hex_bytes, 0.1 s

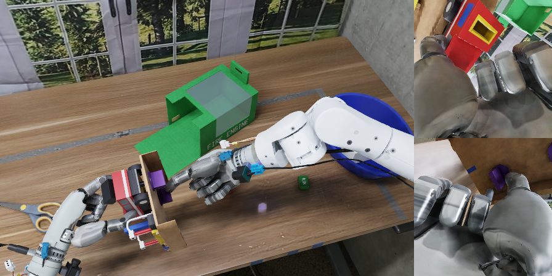R -76 659 374, -79 23 -56, 1 -92 -40, 30, tips -56 -142 234, -54 -182 235, -23 -143 136, -2 -144 133, 17 -151 126. L -153 636 336, 92 25 30, -27 -14 95, 51, tips -83 133 221, -85 198 222, -45 148 126, -24 150 123, -4 157 116. Camera 852, 0 79 61, 100 0 0

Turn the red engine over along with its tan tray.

80280082A800800800A9A800800800800800800800800800800800800800800800800800800800800800F30800800800800800800800800800800800800800800800
